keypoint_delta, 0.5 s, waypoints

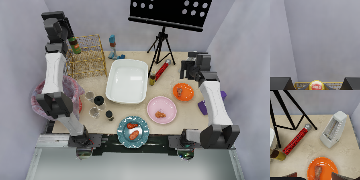R 308 724 507, 0 67 75, 100 1 -1, 74. L -384 559 706, -17 14 98, 99 0 17, 30. Camera 954, 0 87 49, 100 0 0

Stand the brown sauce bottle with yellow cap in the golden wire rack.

R500500500500501500500501500 L494508499468488497527489506
